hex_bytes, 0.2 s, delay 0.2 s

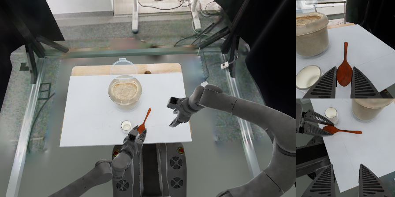R 150 1054 405, -25 97 8, 30 0 95, 71. L -27 1164 382, 28 61 74, 94 0 -35, 42. Camera 1240, 1 89 45, 100 -1 0

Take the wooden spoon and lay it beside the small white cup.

80080080080080080066475A7F886989A7F279BC2B
